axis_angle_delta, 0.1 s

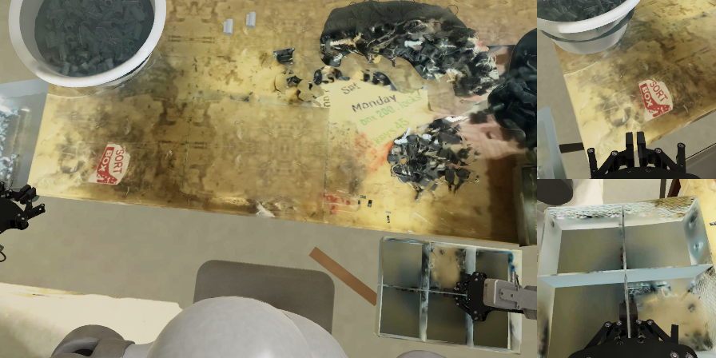R 162 -364 26, 1 72 -70, 100 -1 0, 3. L 257 444 130, 75 -29 -59, -36 -93 -1, 4. Camera 151 -7 958, 21 2 -98, 11 -99 0

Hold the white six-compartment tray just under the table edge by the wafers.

right position: -0.1 0.0 -1.6; rotation: 0.13 0.97 0.20 0.3; gripper: 0.0
left position: 0.0 0.0 0.0; gripper: 0.3
